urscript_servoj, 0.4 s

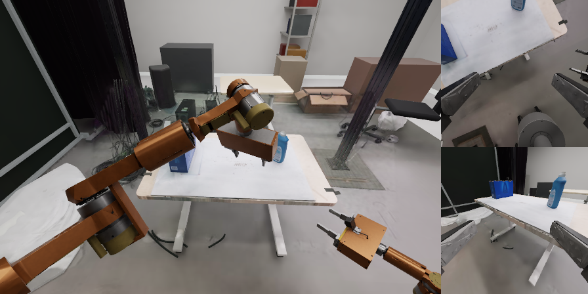R joints 133 -79 -53 -80 91 61 -87, 763 -392 110, 75 65 -14, 65 -76 -1, 84. L joints -34 104 -38 -50 -41 93 -39, 834 -100 336, 36 -21 -91, -49 -87 1, 84. Base. Camera 367 -1 726, 80 -1 -60, -1 -100 1
servoj([2.3190, -1.3812, -0.9228, -1.3908, 1.5865, 1.0696, -1.5228]) # right
rq_move(0) # right
servoj([-0.5931, 1.8125, -0.6628, -0.8658, -0.7119, 1.6242, -0.6769]) # left
rq_move(1) # left
set_base([0.000, 0.000, 0.0000])

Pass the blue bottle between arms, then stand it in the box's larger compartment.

set_base([0.020, -0.003, 0.0028])
